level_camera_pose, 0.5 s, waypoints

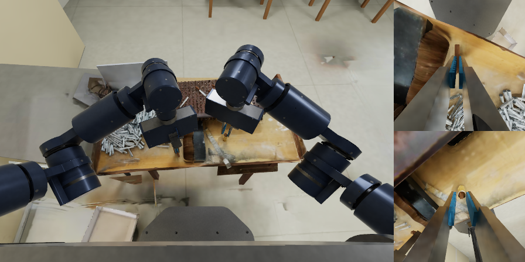R 104 572 325, -1 100 0, 88 1 -48, 17. L -71 595 268, 6 98 -16, -91 -1 -41, 4. Base. Head 0 60. Camera 629, 0 87 50, 100 0 0
R526643331499600500588501452017 L482649317506598484409499459004 B500500500 E500500

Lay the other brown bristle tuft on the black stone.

R530634329499600500587500451056 L487644318507599484409500459000 B500500501
